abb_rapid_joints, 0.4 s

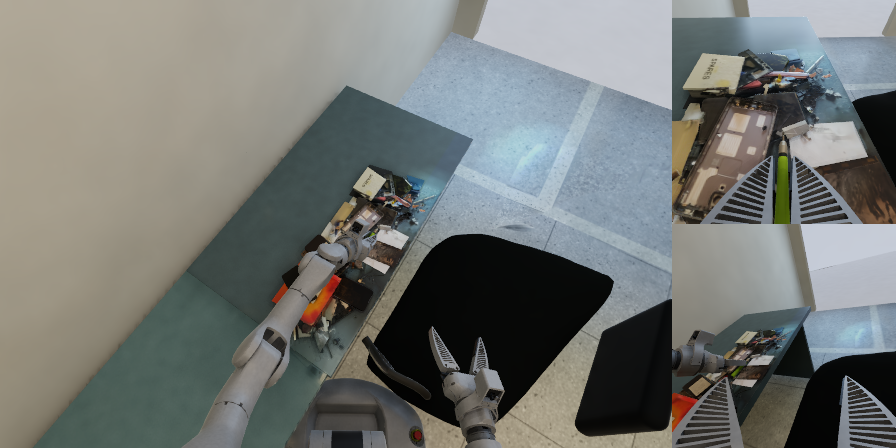R joints -123 15 14 -167 20 -30 11, 344 -274 229, 92 -1 -38, -12 -95 -27, 119. L joints 5 0 42 -45 -24 36 -8, 743 -84 26, 60 -42 -68, -57 -82 1, 17. Camera 73 11 1279, 50 2 -87, 1 -100 -1
T_ROB_R: MoveAbsJ [-122.8,15.1,13.7,-167.1,20.2,-29.8,10.7], vmax, fine, tool0;
T_ROB_R: g_MoveTo 118.8;
T_ROB_L: MoveAbsJ [4.9,0.0,41.8,-45.4,-24.0,36.0,-7.6], vmax, fine, tool0;
T_ROB_L: g_MoveTo 17.2;

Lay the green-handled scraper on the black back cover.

T_ROB_R: g_MoveTo 118.7;
T_ROB_L: MoveAbsJ [1.7,-3.2,42.6,-36.2,-23.3,31.4,-9.1], vmax, fine, tool0;
T_ROB_L: g_MoveTo 18.0;
